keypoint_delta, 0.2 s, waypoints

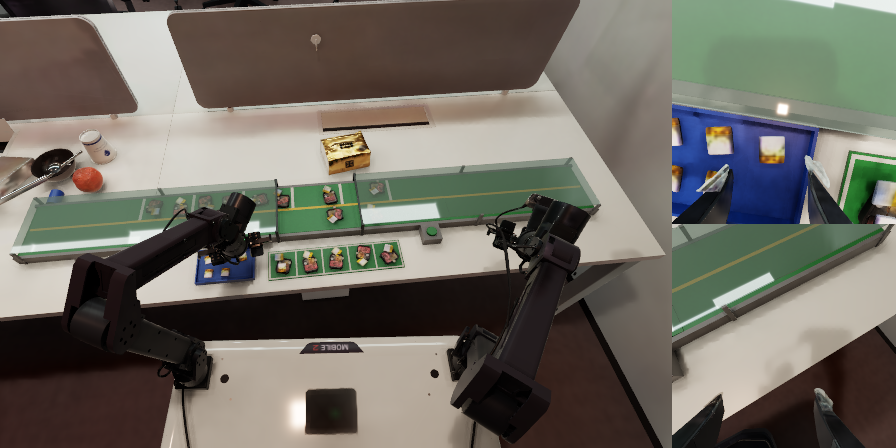R 422 699 404, 27 77 58, 91 0 -41, 57. L -238 824 435, -8 96 27, 97 1 25, 52. Camera 866, 1 84 54, 100 -1 0

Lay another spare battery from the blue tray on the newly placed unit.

R500500500496500502504500498 L498499501506500502497500502
